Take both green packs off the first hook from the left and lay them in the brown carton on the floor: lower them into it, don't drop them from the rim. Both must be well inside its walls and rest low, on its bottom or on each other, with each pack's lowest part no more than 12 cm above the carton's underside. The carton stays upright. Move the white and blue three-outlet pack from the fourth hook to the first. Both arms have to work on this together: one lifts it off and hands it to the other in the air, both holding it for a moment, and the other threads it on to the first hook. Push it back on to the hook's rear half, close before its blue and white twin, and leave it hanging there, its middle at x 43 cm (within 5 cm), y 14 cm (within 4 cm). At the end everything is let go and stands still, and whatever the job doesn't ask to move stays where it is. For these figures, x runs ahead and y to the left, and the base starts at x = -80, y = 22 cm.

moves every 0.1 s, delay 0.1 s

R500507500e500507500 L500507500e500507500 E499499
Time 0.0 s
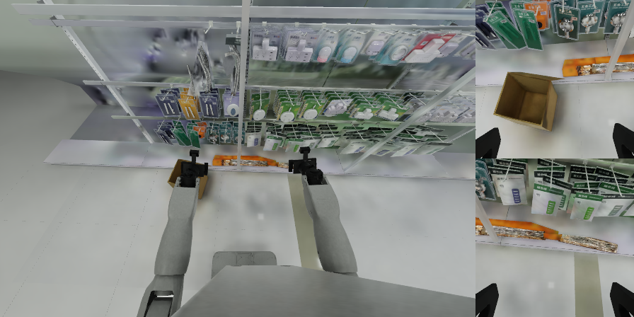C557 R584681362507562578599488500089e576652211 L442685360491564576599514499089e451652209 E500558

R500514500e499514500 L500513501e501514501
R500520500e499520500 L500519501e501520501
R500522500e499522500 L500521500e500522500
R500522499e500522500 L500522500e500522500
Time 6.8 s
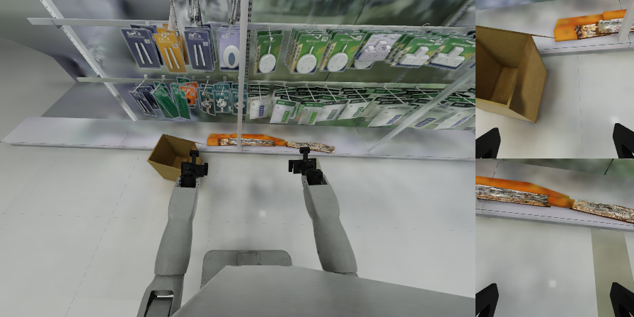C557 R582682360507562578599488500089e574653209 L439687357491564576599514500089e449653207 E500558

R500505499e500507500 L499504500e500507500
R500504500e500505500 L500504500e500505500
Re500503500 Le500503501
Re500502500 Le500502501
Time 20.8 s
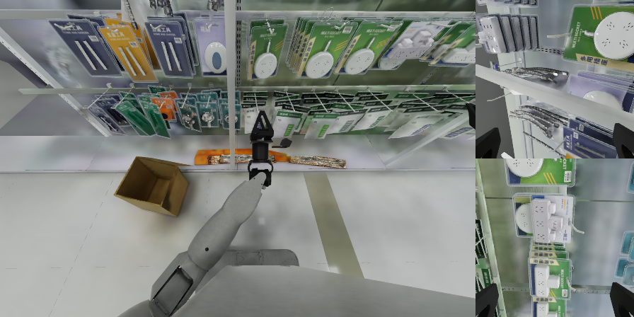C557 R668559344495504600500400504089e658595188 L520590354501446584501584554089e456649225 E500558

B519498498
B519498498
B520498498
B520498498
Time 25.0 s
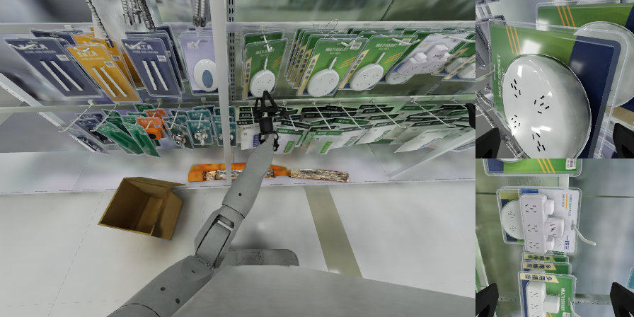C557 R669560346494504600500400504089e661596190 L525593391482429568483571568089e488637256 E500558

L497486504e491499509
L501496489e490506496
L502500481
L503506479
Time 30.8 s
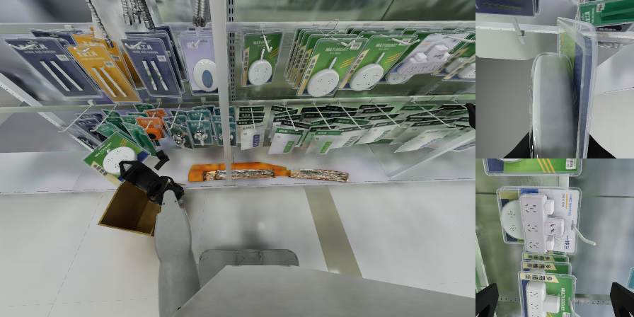C557 R669560346494504600500400504089e660596190 L400616317413506549509600504030e477648192 E500558

L454528497488491480490
L454529497489491480490
L454530496490492480490e474505539
L454532497491493479490e465504538
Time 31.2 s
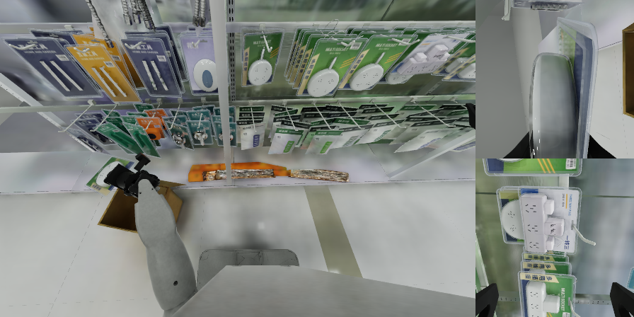C557 R669560346494504600500400504089e660596190 L382632313416543533542590488030e475650208 E500558

L452531497492494479490
L450531495493493478490
L454532497494494477490
L454533497494495477490
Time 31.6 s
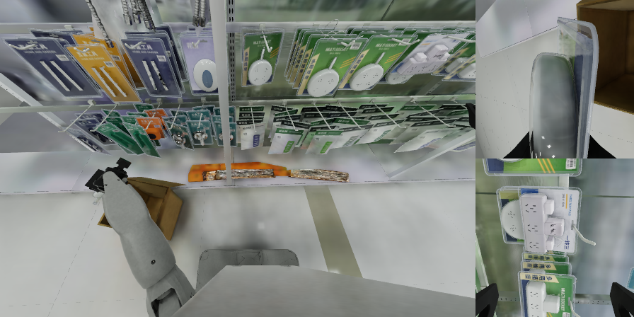C557 R669560346494504600500400504089e660596190 L364648310435573518572568483030e462650222 E500558

L459528497494495481490
L464523498495496484490
L479509501498498492490
L491500503e497498512
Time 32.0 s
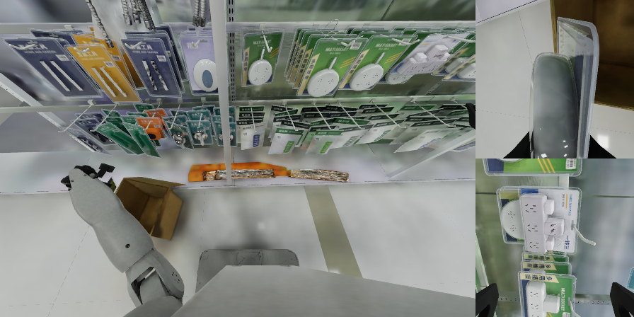C557 R669560346494504600500400504089e660596190 L351660306454589507587546485030e449648232 E500558

L499496503e505500508
L502500503
hold
hold
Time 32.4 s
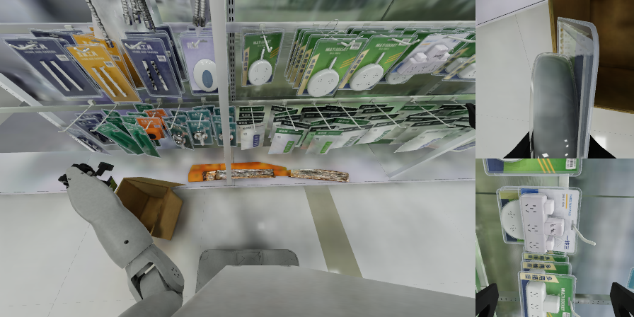C557 R669560346494504600500400504089e660596190 L350660308457590508588544484030e449647235 E500558

L498499500
L498499500
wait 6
L498522501
L496543501500500499490
L498562499498500496490
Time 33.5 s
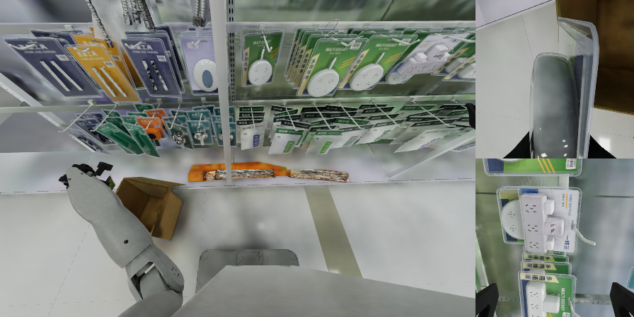C557 R669560346494504600500400504089e660596190 L347662309454588509587547484030e449647235 E500558

L502570500498500495490
L501570501499500496490
L500569500499500496490
L500568500499500496490
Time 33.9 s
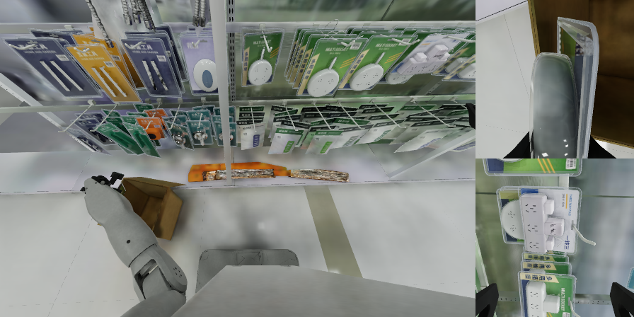C557 R669560346494504600500400504089e660596190 L345687309457590508589543484030e451647235 E500558

L500565503499500496490e491499504
L500564504499500496490e487498506
L496564501499500497490
L496557501
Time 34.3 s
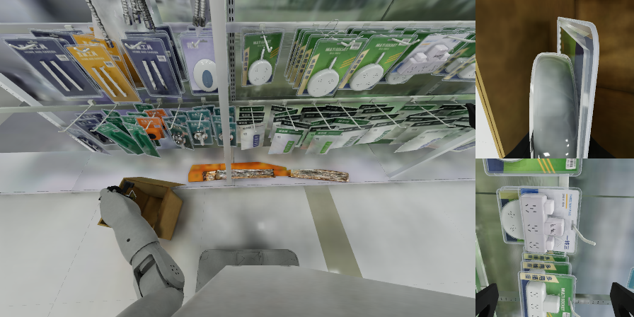C557 R669560346494504600500400504089e660596190 L343714309460592507590540484030e448646237 E500558

L501553503
L502543502
L504535502
L503529501500500500490
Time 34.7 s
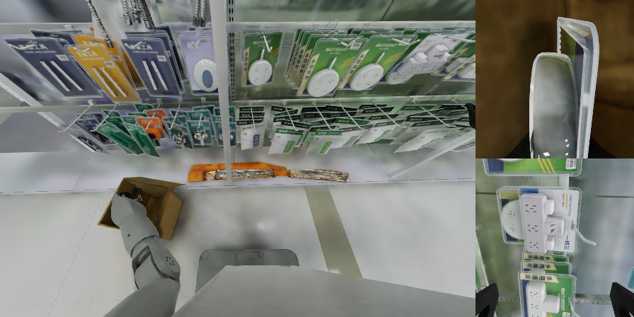C557 R669560346494504600500400504089e660596190 L343733309461592507590540484030e444644243 E500558

L503526501e492498504
L504526500500500501490e491498504
L503527497
L505527499
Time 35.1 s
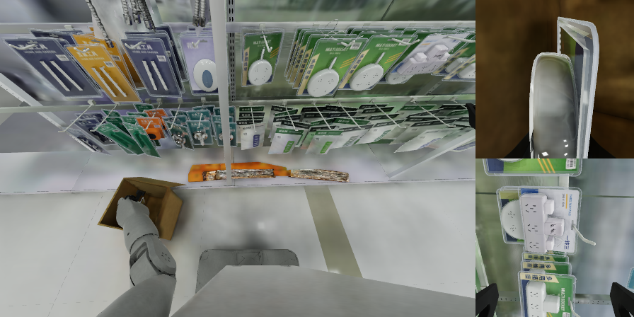C557 R669560346494504600500400504089e660596190 L342743308459591507590542485030e441643245 E500558

L506527502501500500490
L503516503
L502506500
hold
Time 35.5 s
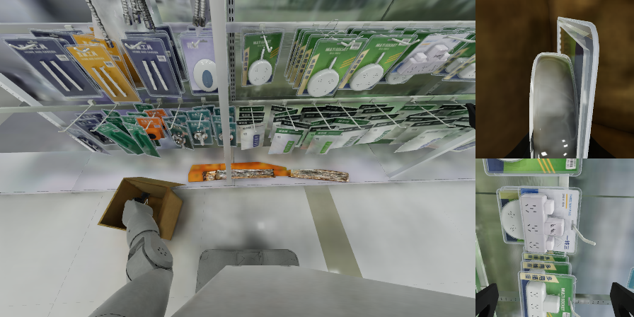C557 R669560346494504600500400504089e660596190 L344751309458590508589543484030e438641249 E500558

hold
L501502499
L501502499
L501502499
L501502499
L501502499
L501502499
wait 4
L503502500499500499540
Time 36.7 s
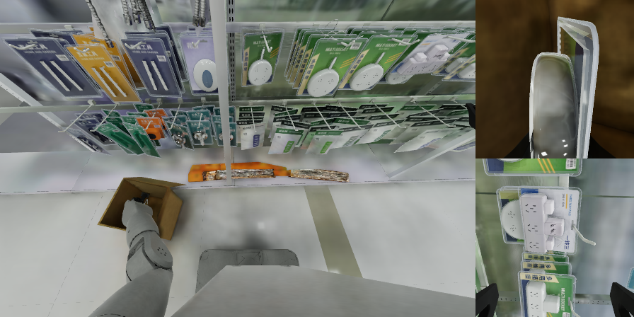C557 R669560346494504600500400504089e660596190 L344751309458591508589543484030e438641249 E500558

L505504500499500499540
L506505500499500498540
L507505500499500498536
L513512498499500496522
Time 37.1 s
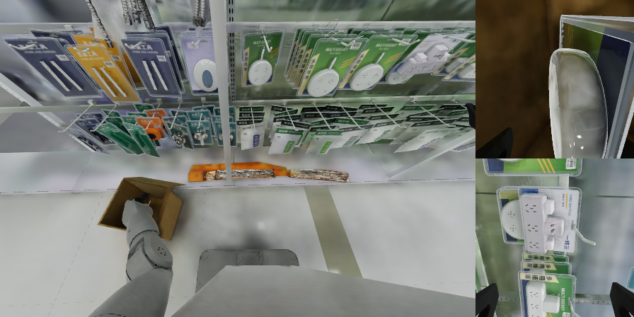C557 R669560346494504600500400504089e660596190 L345751309459591507590541484074e438641249 E500558

L518519497499500495510
L522524497499500494500
L521523498499500494500
L519522498499500494500
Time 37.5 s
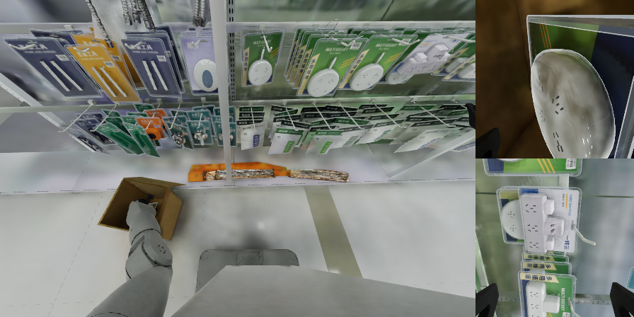C557 R669560346494504600500400504089e660596190 L352758307466594505592535483089e438640250 E500558

L517520498500500495500
L511499500500500497500
L506491500
L504481500
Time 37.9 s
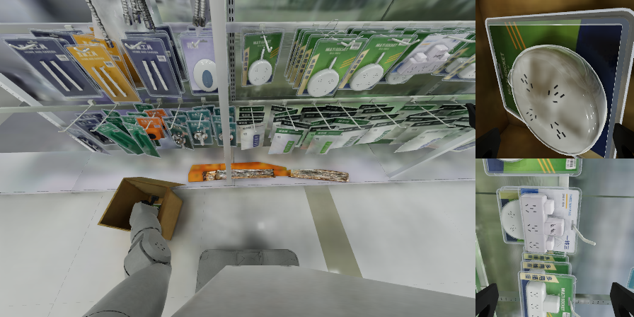C557 R669560346494504600500400504089e660596190 L357761308472596505594529484089e438640251 E500558

L512473497
L514475496
L512464496500500501500e524515467
L509447496e521515461
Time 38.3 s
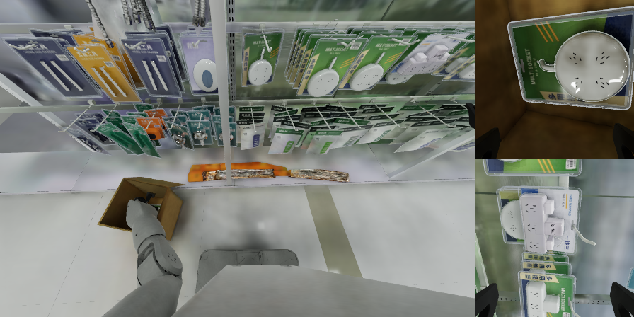C557 R669560346494504600500400504089e660596190 L358749308471595505594530484089e447645243 E500558

L502429497501500503500
L501426495501500503500
L502426497500500503500
L508430498501502504500
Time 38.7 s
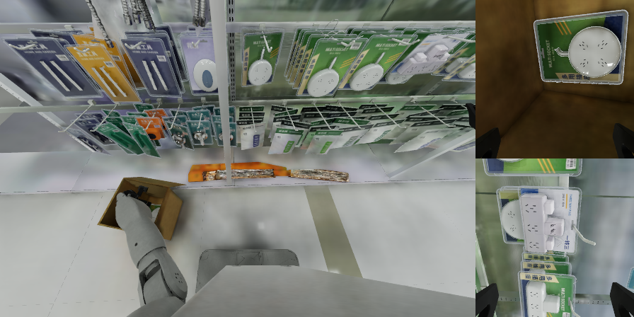C557 R669560346494504600500400504089e660596190 L358720307468595506593532484089e452648231 E500558

L513433500502503505500
L525436502504506508500
L535441502505509511500
L549449502506511512500
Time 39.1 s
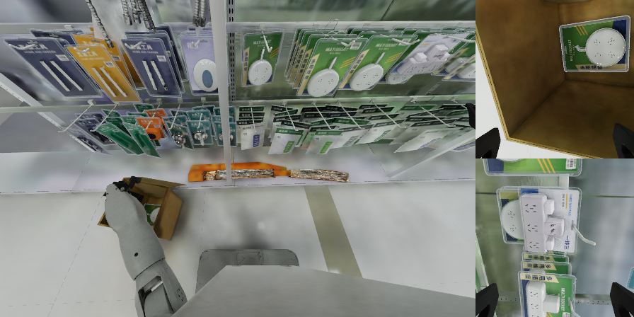C557 R669560346494504600500400504089e660596190 L363690309459590512588543480089e456650220 E500558

L555454502507512512500
L554454501507513513500
L552452501506513514500e517498456
L550450501507513514500e507497456
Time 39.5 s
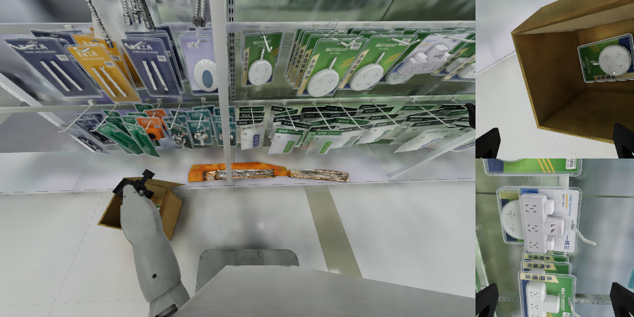C557 R669560346494504600500400504089e660596190 L384669312446579529573562471089e467650206 E500558

L548450501507513514500
L548452501508512514500
L551454503510513514500
L558459505512515513500e496492461
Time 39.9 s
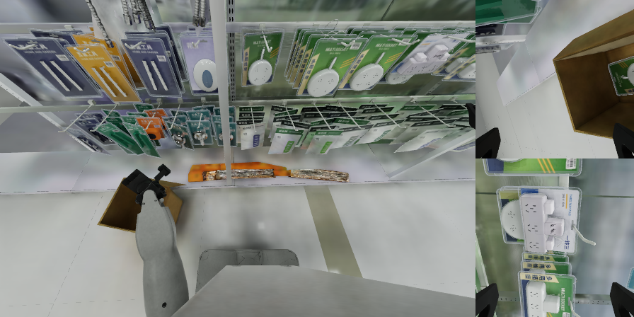C557 R669560346494504600500400504089e660596190 L403646315437560549551580468089e470649191 E500558

L561464505512515512500e491492460
L558468505514515512500
L559470507516516511500
L560478507517516509500
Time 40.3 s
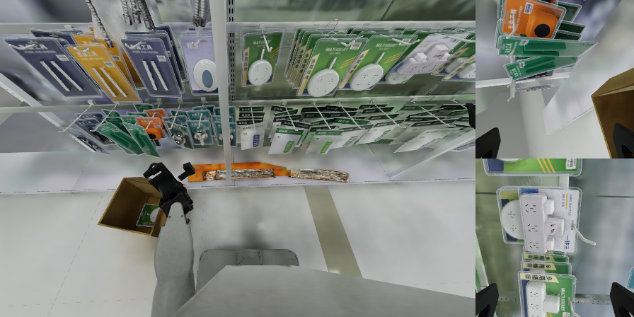C557 R669560346494504600500400504089e660596190 L429629319441535573528594478089e469645177 E500558

L563481509518517508500
L561486508517517507500
L561488510517517507500e481499493
L561487511517517508500e479502502
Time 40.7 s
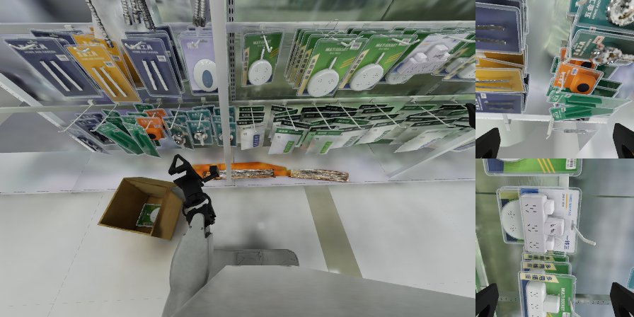C557 R669560346494504600500400504089e660596190 L454618323458504591513599502089e467642169 E500558

L561486512517517509500
Re500501500 L535492508510510505500e480506512
L537491510511510504500
L550484514516513507500
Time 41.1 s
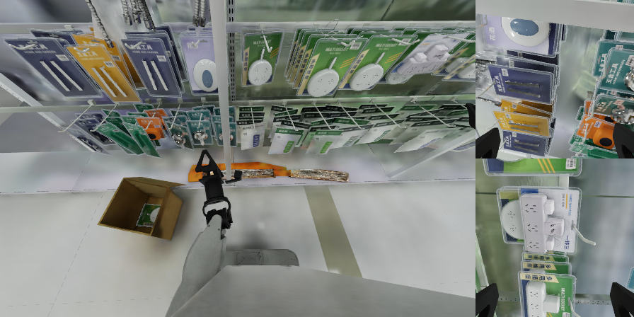C557 R669560346494504600500400504089e660596190 L475612327478481596506598521089e460644172 E500558

L560484526517514508500
L558484532515512506500
L533489525509506503500
L526491529506503502500
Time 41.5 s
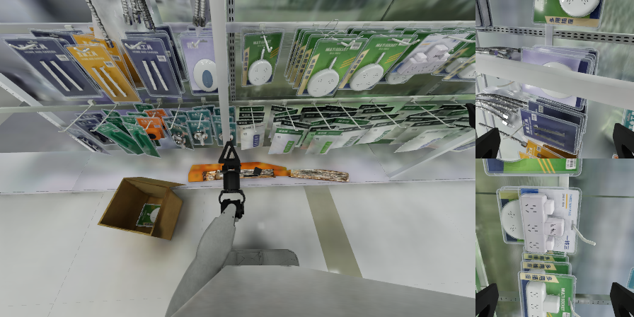C557 R669560346494504600500400504089e660596190 L496606336497460592502592540089e458648186 E500558

L519496521504502501500
L530497532504503502500
L531492545505501501500
L534491557504500500500
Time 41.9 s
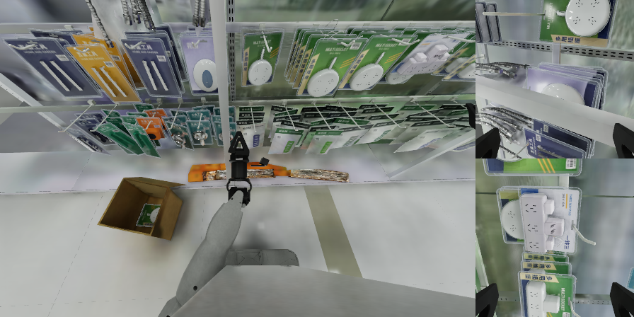C557 R669560346494504600500400504089e660596190 L504604346501454589501589546089e462650199 E500558

L531489562503499499500e527500569
L530489562502498499500e523495570
L530491564502498500500e522491571
L530493568502497500500e524486573
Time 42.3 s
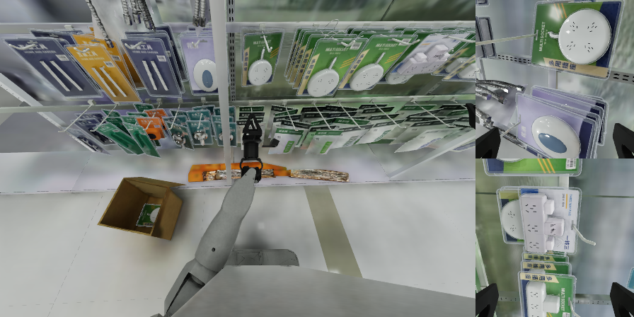C557 R669560346494504600500400504089e660596190 L514602366500451587499587549089e470650221 E500558

L528492562502497499500e522484567
L528491555e519483561
L519493535e513488539
L509495516e507494518
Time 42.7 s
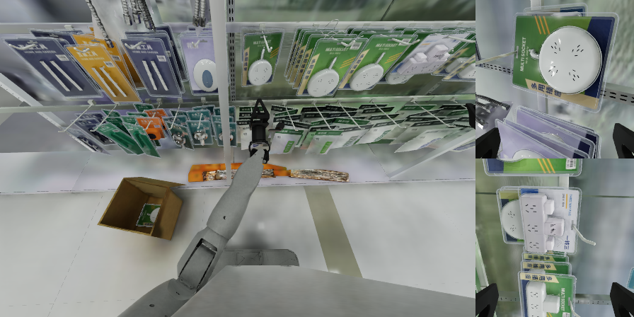C557 R669560346494504600500400504089e660596190 L522601386498449586498586551089e476646241 E500558

L503499503
L502506500
L502505500
L502503500
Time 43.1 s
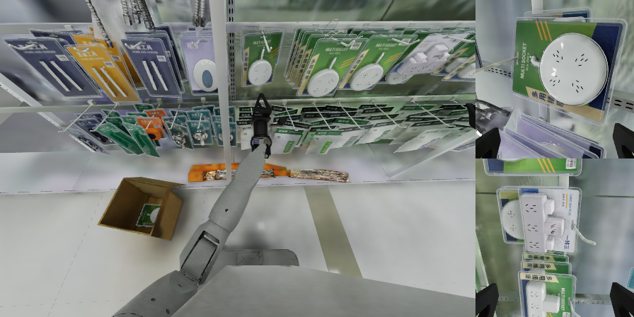C557 R669560346494504600500400504089e661596190 L523598388497448585498585552089e477644245 E500558

L502502500
L502502500
L502502500
L501502500
hold
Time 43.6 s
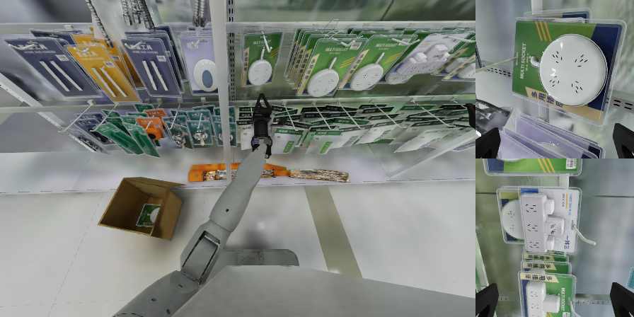C557 R669560346494504600500400504089e661596190 L524599388497448586498586552089e478643246 E500558

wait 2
L501504515503497501500
L502507530505494501500
L504509543505492501500
L501499547507491500500e518471553
L502491543506494500500e510471552
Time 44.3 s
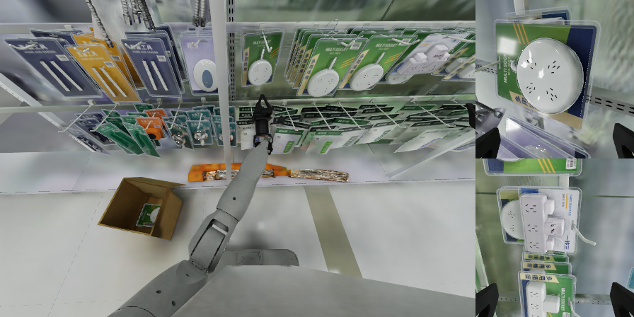C557 R669560346494504600500400504089e661596190 L525605396493445583493583555089e483640253 E500558

L501485541505495501500e508470547
L497480535503497501500
L497476527
L496472521
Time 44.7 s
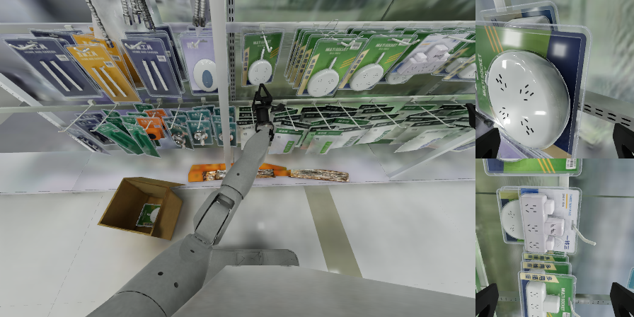C557 R669560346494504600500400504089e661596190 L525600413486440579490580559089e487629271 E500558

L496478520
L498488505e490496510
L501493490e486507498
L502497481502500502500
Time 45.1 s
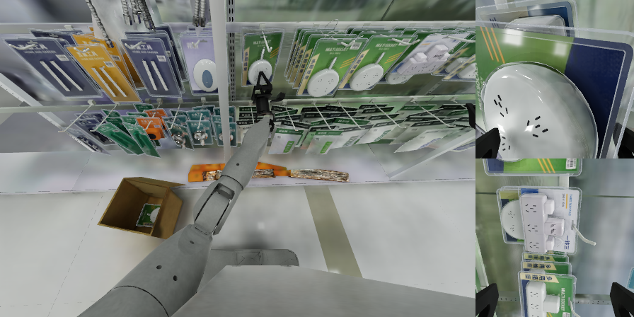C557 R669560346494504600500400504089e661596190 L525592417486440579491580559089e486625276 E500558

L499502480502499501500
L498502480502499501500
L501500480503500501500
L502498480505500501500
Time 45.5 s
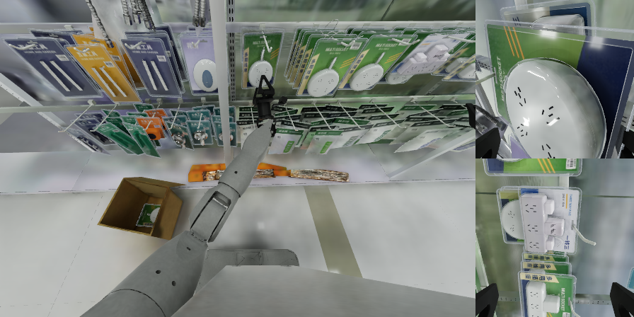C557 R669560346494504600500400504089e661596190 L525592410486438577490579561089e483629271 E500558

L500498482506500501500
L501497483506500502500
L502497482507500502500
L501493483507500502487
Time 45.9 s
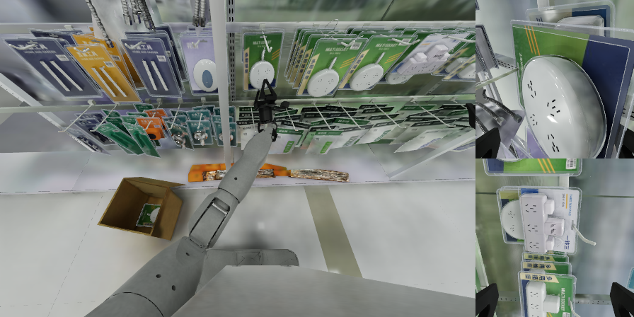C557 R669560346494504600500400504089e661596190 L527591403487433573489574566089e482632267 E500558

L501490485507500502487
L501486485509499502493
L500486485509499502500
L500487494509500502469
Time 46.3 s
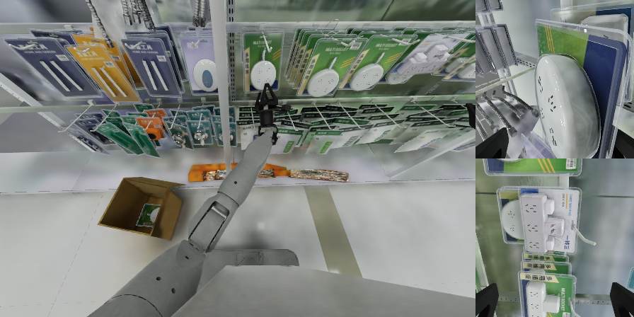C557 R669560346494504600500400504089e661596190 L527589396488426566487568573076e482633265 E500558

L498489502510500502469
L499494506506500501460
L499494504502500500460
L501494499502501500468
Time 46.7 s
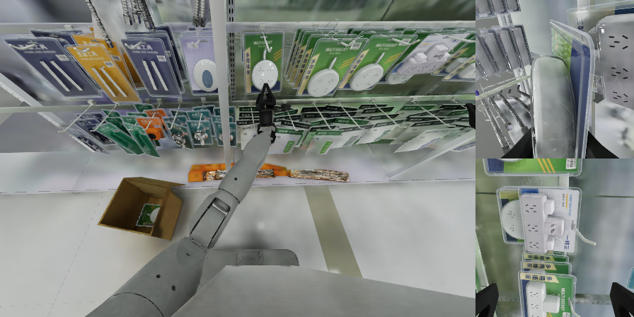C557 R669560346494504600500400504089e661596190 L527587396490420559485560579032e483632268 E500558

L500498500501500500471
L500498500501500500471
L500498500501500500471
hold
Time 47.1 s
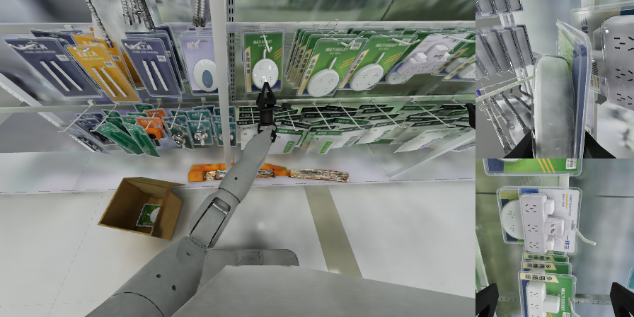C557 R669560346494504600500400504089e661596190 L528586396490420559486560579030e483632268 E500558

hold
hold
hold
L499496490
L498493480500501500490
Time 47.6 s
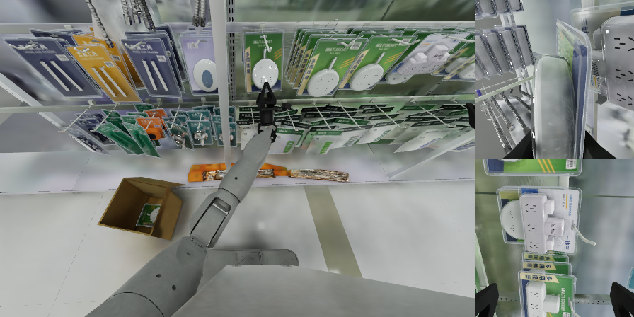C557 R669560346494504600500400504089e661596190 L528586396489420559486560579030e482632267 E500558

L497492468501502501490
L496498464501503501490
L494499462502502501490
L495500464501502501490
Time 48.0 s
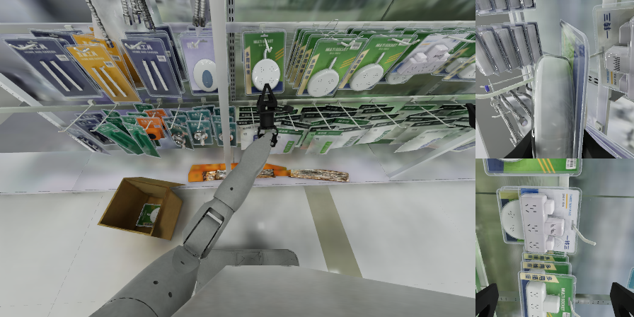C557 R669560346494504600500400504089e661596190 L527582385491420559489560579030e477637260 E500558

L496499464501503501490e490517469
L495497464e493516467
L496499463500503499490
L496500464
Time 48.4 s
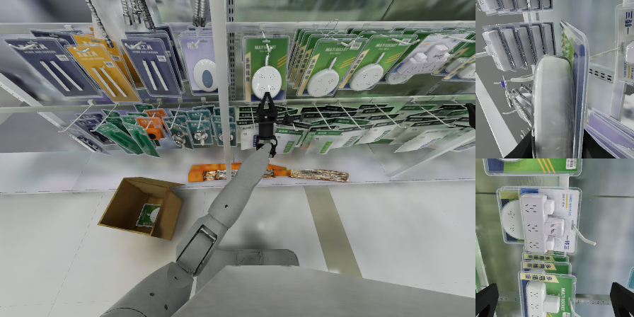C557 R669560346494504600500400504089e661596190 L526581371493420559492560580030e472643249 E500558

L495497463501503501490
L495498464e492511467
L497492469e500509470
L501485473
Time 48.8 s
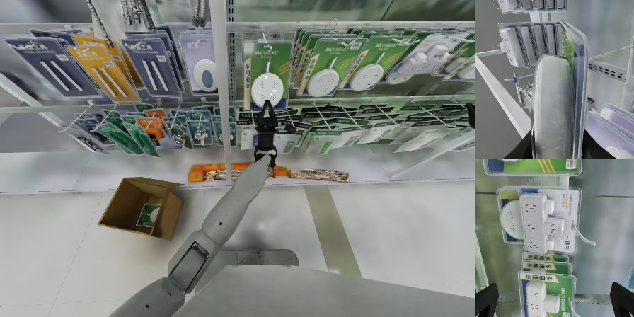C557 R669560346494504600500400504089e661596190 L525580358496420559494559580030e468647239 E500558

L501479474501502499490
L499472472504502500490
L492474459511506500490e492505479
L487478447517510500490e483506474
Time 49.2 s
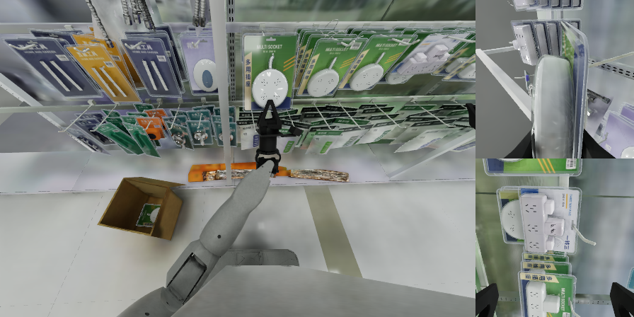C557 R669560346494504600500400504089e660596190 L525570348497417556497556582030e466649231 E500558

L470488447514506500490
L454496458508500500490
L436506473501492500490
L429513484496486500490
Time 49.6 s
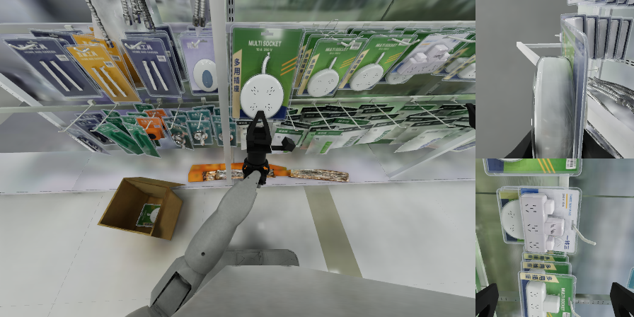C557 R669560346494504600500400504089e660596190 L512564329499409542501542591030e457650220 E500558

L428519489492483499490
L430520489492484499490e488499451
L431521488491484497490e501498449
L430522489489483495490
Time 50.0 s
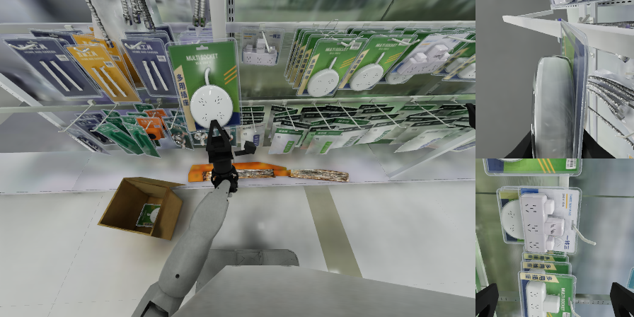C557 R669560346494504600500400504089e660596190 L482570326487413548482550585030e448650205 E500558

L432526489487483492490
L434526490486484491490e526496459
L435528491485484489490e542497464
L436532491483483485490e550496470
